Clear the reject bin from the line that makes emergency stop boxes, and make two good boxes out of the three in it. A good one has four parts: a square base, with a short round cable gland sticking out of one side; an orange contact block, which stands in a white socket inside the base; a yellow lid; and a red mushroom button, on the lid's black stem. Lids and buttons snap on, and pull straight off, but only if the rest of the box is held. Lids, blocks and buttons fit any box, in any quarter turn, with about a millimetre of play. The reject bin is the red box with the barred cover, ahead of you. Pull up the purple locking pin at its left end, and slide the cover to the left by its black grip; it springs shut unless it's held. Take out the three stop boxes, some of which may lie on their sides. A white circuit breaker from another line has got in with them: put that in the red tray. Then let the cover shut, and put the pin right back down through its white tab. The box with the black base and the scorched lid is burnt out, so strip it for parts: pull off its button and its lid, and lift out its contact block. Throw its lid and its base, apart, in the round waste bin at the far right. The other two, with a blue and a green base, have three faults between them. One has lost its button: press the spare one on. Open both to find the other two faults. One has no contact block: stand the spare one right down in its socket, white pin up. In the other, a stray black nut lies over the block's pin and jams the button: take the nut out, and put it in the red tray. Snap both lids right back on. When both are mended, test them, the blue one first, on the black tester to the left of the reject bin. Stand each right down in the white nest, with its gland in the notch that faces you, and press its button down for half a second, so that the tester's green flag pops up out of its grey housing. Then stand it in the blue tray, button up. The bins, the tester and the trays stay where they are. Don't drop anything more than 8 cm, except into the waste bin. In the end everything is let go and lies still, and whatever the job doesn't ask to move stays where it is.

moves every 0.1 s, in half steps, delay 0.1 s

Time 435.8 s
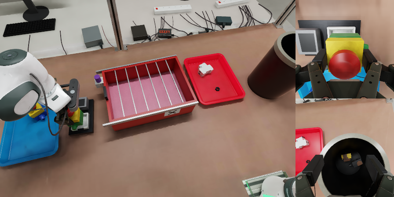C560 R665612394494586550599501511082e710579250 L415670322500600498516498401063e383538225

L500536518
L500534518
L500530516
L500524516
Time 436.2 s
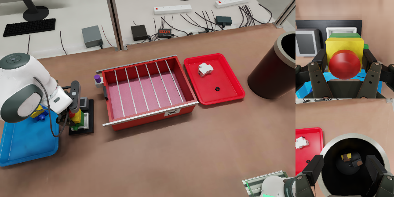C560 R665612394494586550599501511082e710579250 L414673322500600498516498401063e383539227

L500518516
L500514516
L498512516
L501518515
